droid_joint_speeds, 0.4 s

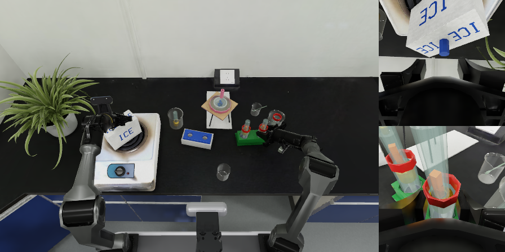R joints -24 126 -78 81 56 55, 498 -321 76, 63 62 -47, 71 -71 2, 38. L joints 4 91 -87 1 50 -1, 435 333 266, 66 6 -75, -9 100 1, 49. Camera -117 17 998, 57 1 -82, 0 -100 -2

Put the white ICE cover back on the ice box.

[0.00, 0.00, 0.00, 0.01, 0.01, -0.01, 0.34, 0.02, 0.14, 0.12, 0.00, -0.24, 0.00, 0.42]
